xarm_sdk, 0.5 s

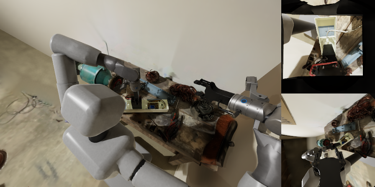R 393 -228 398, 33 82 -47, -2 -49 -87, 58. L 306 51 136, 4 -4 -100, 80 60 0, 47. Camera -1 -209 791, 46 35 -82, 60 -80 0
right.set_servo_cartesian([393.5, -228.0, 398.2, -118.2, -8.4, -17.3])
right.set_gripper_position(680)
left.set_servo_cartesian([305.7, 51.0, 136.5, 179.8, 3.4, 127.2])
left.set_gripper_position(546)

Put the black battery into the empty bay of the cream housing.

right.set_servo_cartesian([393.5, -228.0, 398.3, -118.2, -8.4, -17.4])
right.set_gripper_position(682)
left.set_servo_cartesian([306.3, 50.7, 129.0, 179.7, 3.1, 127.5])
left.set_gripper_position(16)
